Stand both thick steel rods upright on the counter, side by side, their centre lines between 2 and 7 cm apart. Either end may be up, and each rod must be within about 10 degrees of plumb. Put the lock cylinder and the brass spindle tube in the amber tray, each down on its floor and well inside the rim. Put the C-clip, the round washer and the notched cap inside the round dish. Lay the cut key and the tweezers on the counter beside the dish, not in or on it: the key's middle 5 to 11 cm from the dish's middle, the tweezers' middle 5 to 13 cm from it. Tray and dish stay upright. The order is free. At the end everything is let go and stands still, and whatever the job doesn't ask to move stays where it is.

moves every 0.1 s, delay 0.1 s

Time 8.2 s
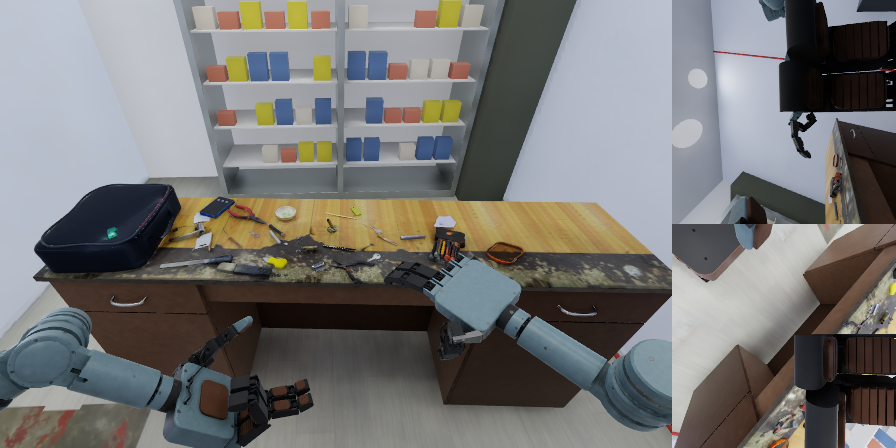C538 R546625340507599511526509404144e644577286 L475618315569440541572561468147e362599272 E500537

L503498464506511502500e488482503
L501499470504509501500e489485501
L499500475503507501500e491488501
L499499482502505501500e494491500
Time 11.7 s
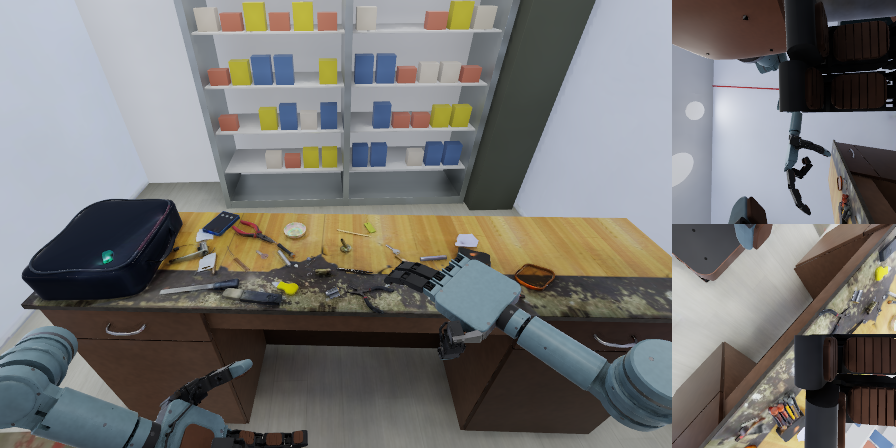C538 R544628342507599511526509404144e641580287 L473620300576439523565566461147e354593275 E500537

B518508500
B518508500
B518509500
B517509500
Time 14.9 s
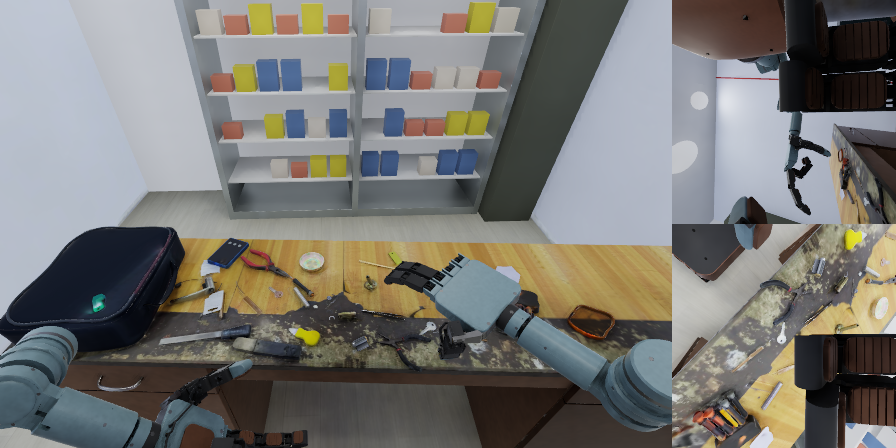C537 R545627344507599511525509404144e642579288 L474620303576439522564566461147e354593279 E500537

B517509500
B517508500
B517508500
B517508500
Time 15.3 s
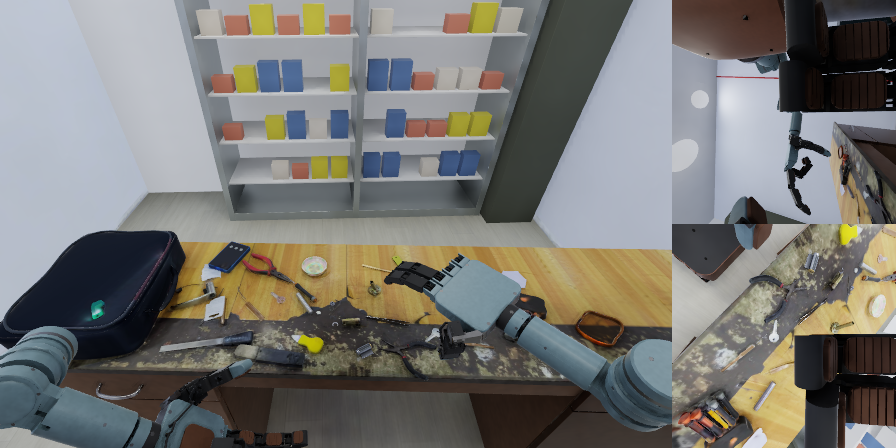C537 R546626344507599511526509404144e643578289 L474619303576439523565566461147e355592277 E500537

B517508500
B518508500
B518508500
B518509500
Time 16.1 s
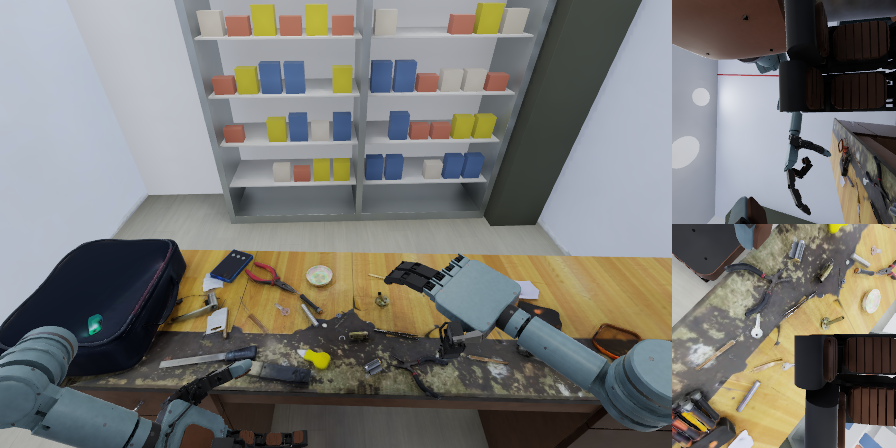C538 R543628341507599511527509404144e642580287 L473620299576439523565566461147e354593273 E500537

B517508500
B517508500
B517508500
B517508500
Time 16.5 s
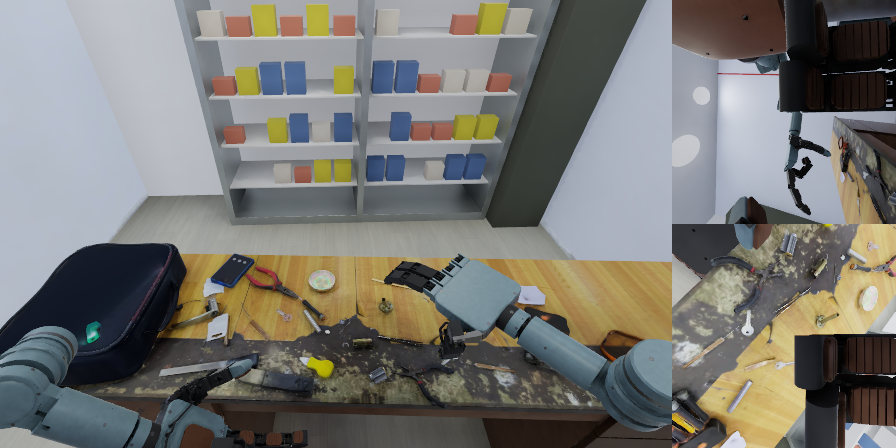C537 R545625346507599511526509404144e643577291 L474617305576439523565566461147e355590280 E500537

B517509500
B517509500
B517509500
B518508500
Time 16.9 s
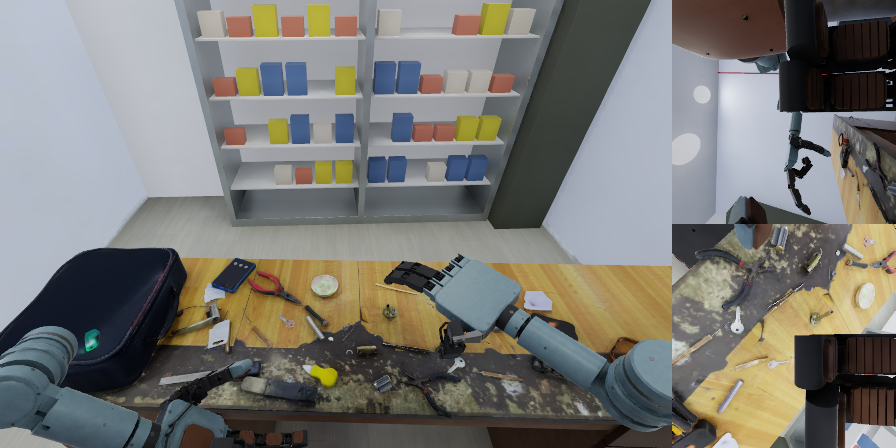C538 R544628343507599511526509404144e641580288 L472620301576439523565566461147e354593276 E500537

B518508500
B518508499
B517508500
B517508500
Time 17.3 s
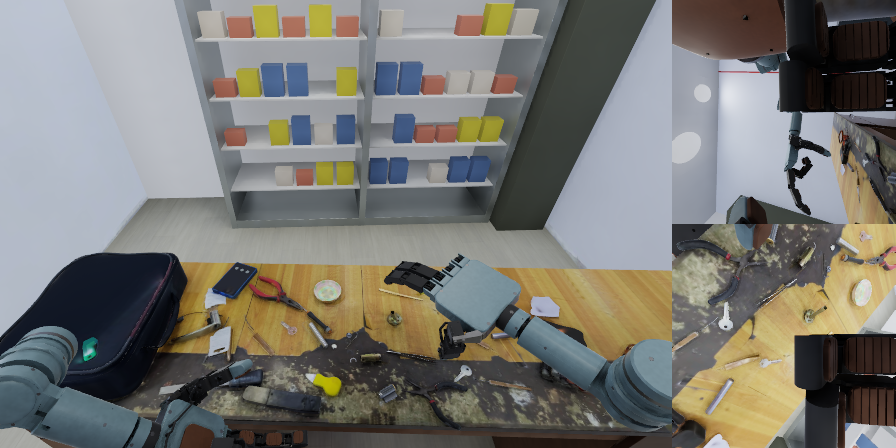C537 R546626343507599511526509404144e644578287 L475619301576439522564566461147e356592276 E500537

B517508500
B517508500
B517509500
B517509500
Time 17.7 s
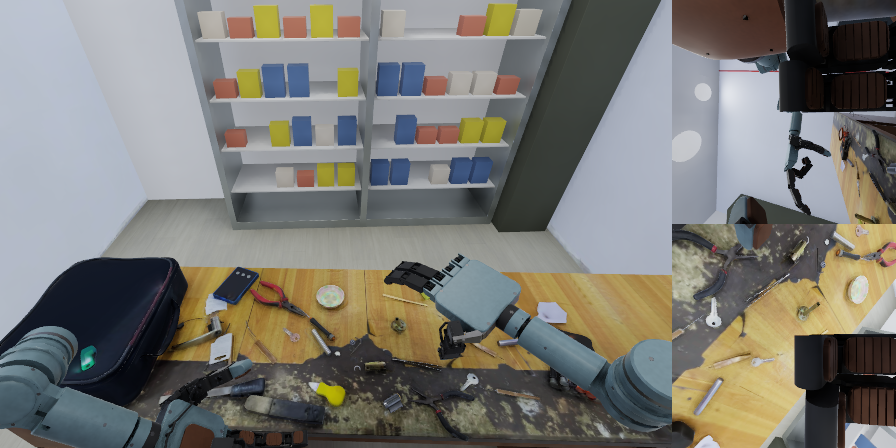C538 R543626344507599511526509404144e641578289 L472618302576439523565566461147e353592277 E500537

B517509500
B517508500
B517508500
B517508500
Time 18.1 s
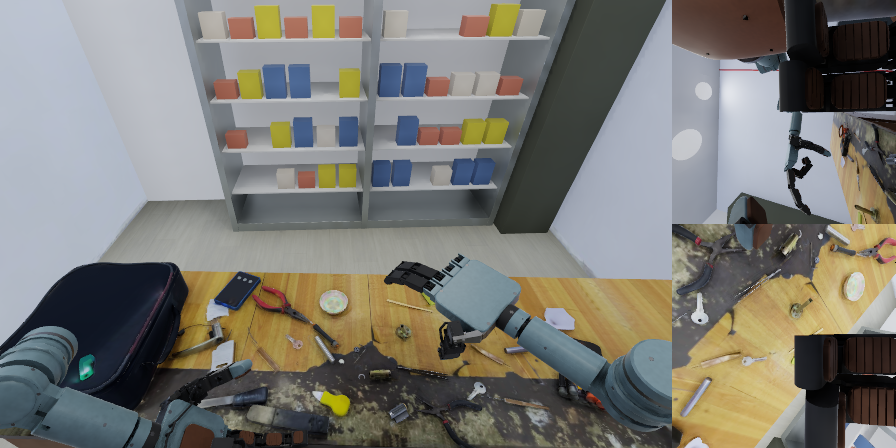C537 R547632343507599511526509404144e644584288 L475625302576439523565566461146e356598277 E500537

B517508500
B518508500
B518508499
B518509500
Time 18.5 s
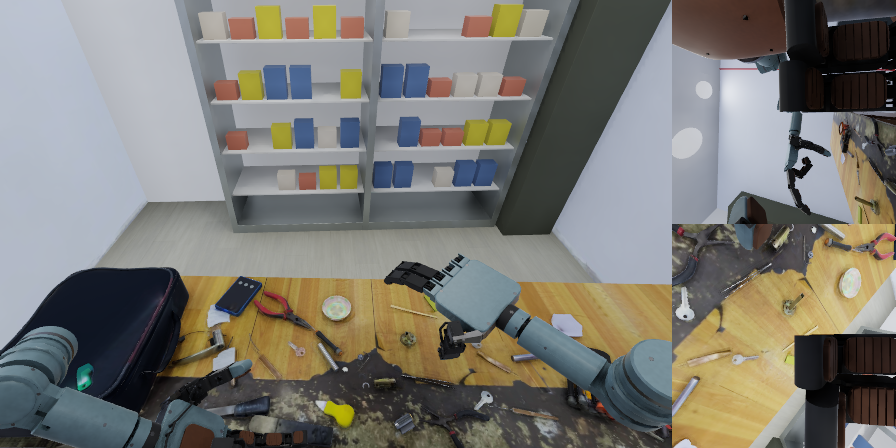C537 R544628341507599511525509404144e641580285 L472620300576439522564566460146e353594276 E500537

B513507500
B508505500
hold
hold
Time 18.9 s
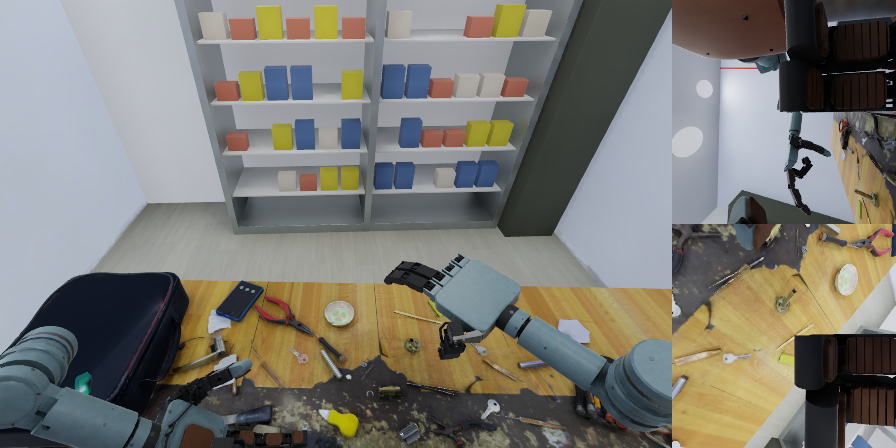C538 R546628341507599511526509404144e643580286 L475621300576439522564566461147e356594275 E500537

hold
hold
R494508496500501499460
R488516491501501498460
R477527483501502496460e474536502
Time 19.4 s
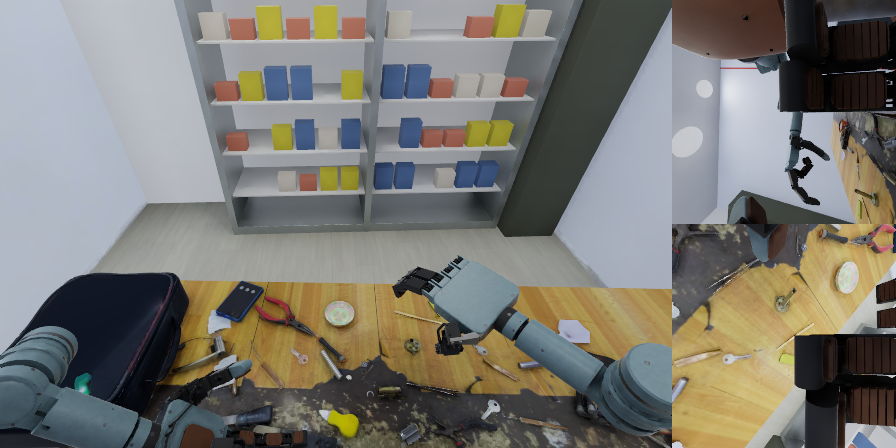C538 R544631340508599512525509404099e639585287 L475621300576439522564566461147e356594275 E500537

R470536479501504494460e463546501
R465540475500504495467
R465539475501503495479
R470532479501502495500
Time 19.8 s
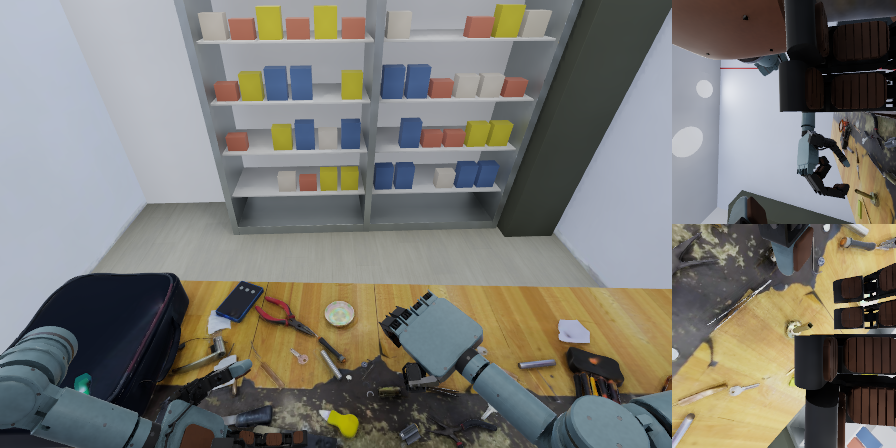C538 R531647331519597514519510402034e625600287 L475621300576439522565566461147e356594275 E500537

R476526483500502496500
R485517489
R490510492500501499500
R496504497
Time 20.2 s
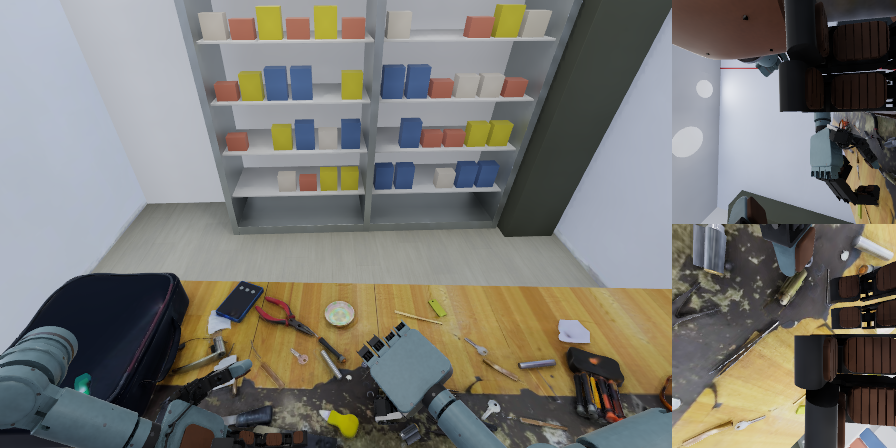C538 R525655327523596514516510402036e613607286 L475621300576439522565566461147e356594275 E500537

R498501498
hold
hold
R502503501
R505505501
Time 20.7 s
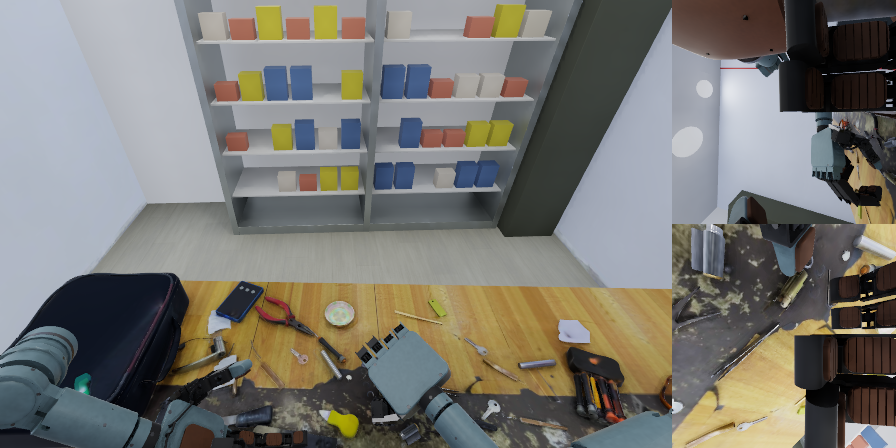C538 R524655326523596514517510402036e613608285 L475621300576439522565566461147e356594275 E500537

R510508502
R512511503
R509511503
R504510501
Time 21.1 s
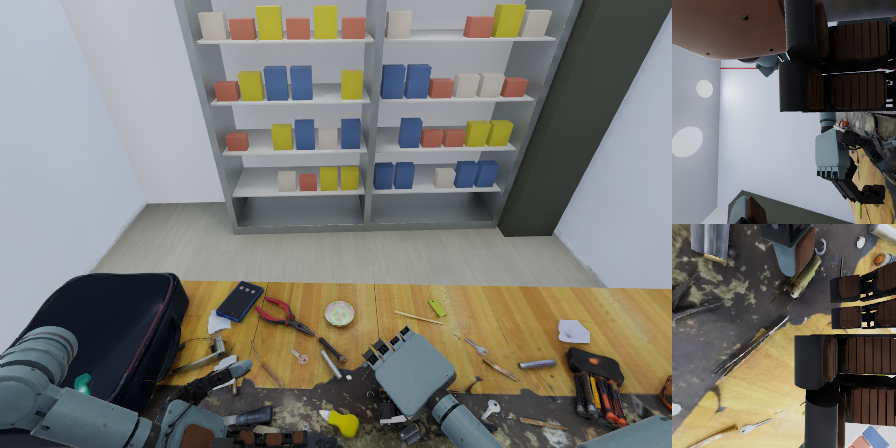C538 R528659327523596514517510402036e615608284 L475621300576439522565566461146e356594275 E500537

R501507500
R501505500
R501502500
hold
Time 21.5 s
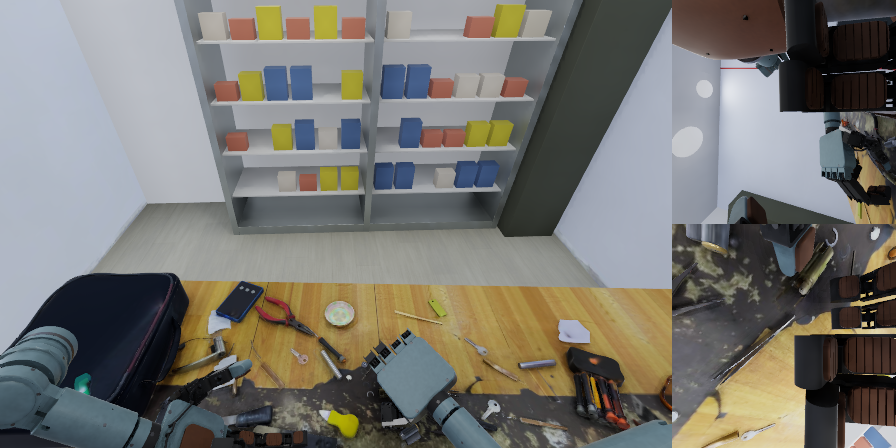C538 R528661327523596514517510402036e615609283 L475621300576439522565566461146e356594275 E500537

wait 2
R500501500
R500502500
R500503500
R500503500
R500502500
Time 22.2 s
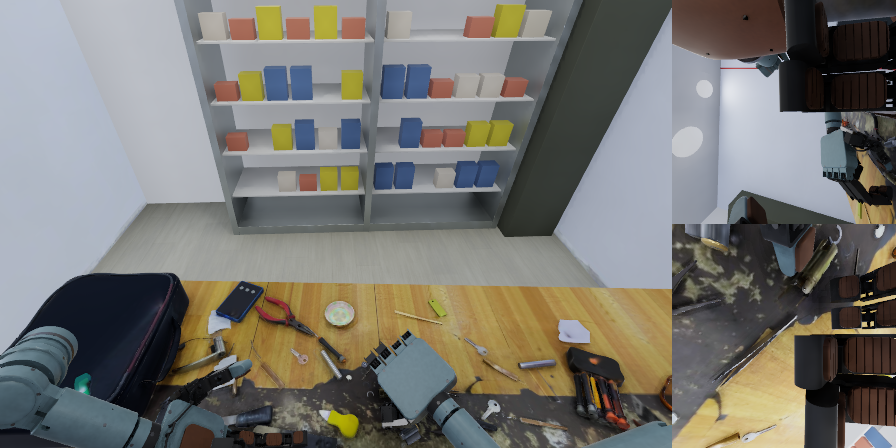C538 R529662328523596514517510402036e615609283 L475621300576439522565566461147e356594275 E500537

R500502500
R500503500
R500503500
R500502500
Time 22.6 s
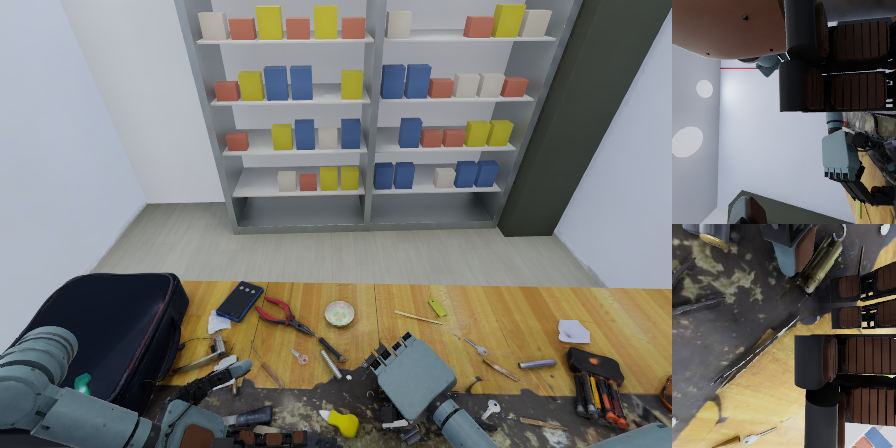C538 R529663328523596514516510402036e615610283 L475621300576439522565566461147e356594275 E500537

R500502500
R499502500
R499503500
R500503500
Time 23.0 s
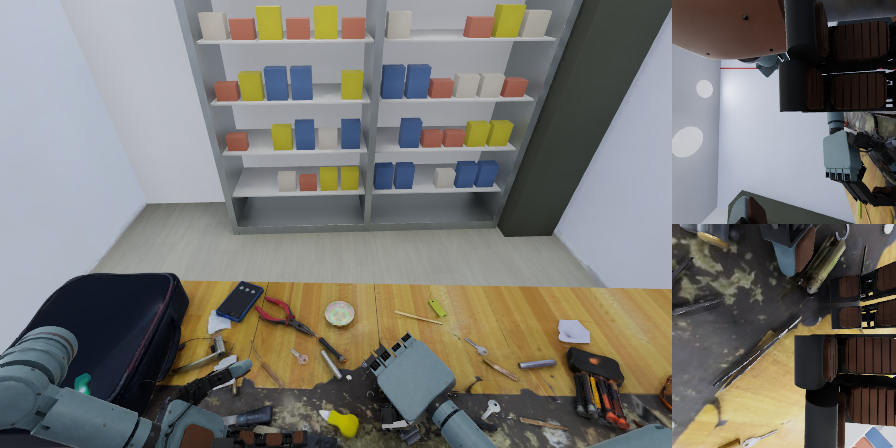C538 R529664328523596514516510402036e615610283 L475621300576439522565566461146e356594275 E500537

R500502500
R500502500
R500500500
R500500500
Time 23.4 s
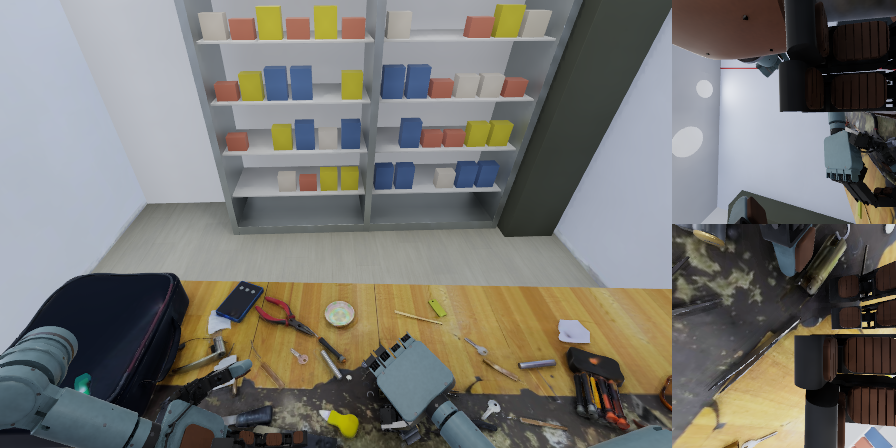C538 R529664328523596514517511402035e615610283 L475621300576439522565566461146e356594275 E500537

R500500500
R500499500
R500498500
hold
hold
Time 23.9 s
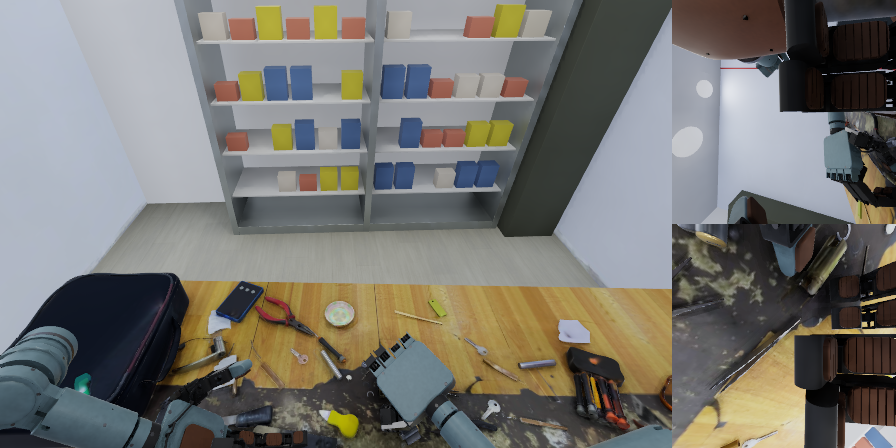C538 R529664328524596514517510402036e615610283 L475621300576439522565566461146e356594275 E500537

R500502500
R500503500
R500503500501500500476
R500502500500500500476
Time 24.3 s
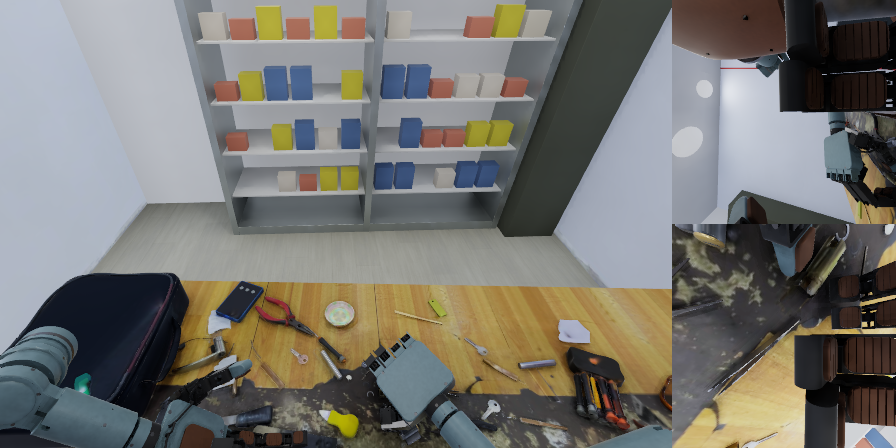C538 R528665328523596515517511402019e615610283 L475621300576439522565566461146e356594275 E500537

hold
hold
hold
hold
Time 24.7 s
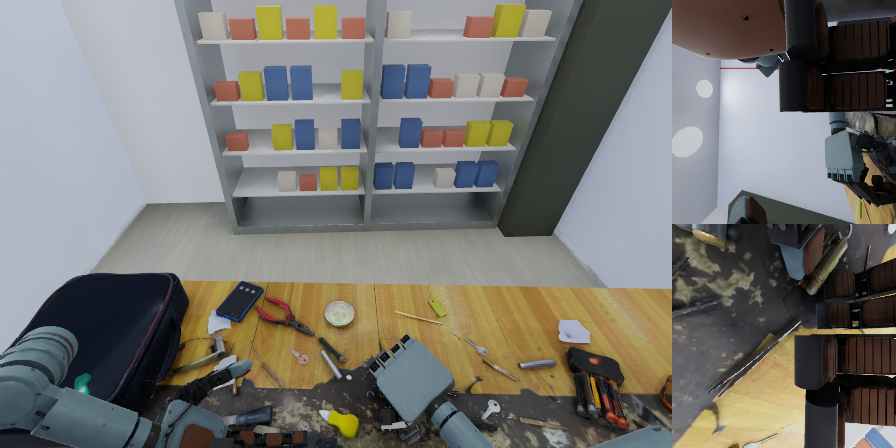C538 R528665328523596514517510402015e615610283 L475621300576439522565566461146e356594275 E500537

R500493501
R500486501
R500477500
R500472500
R499483500
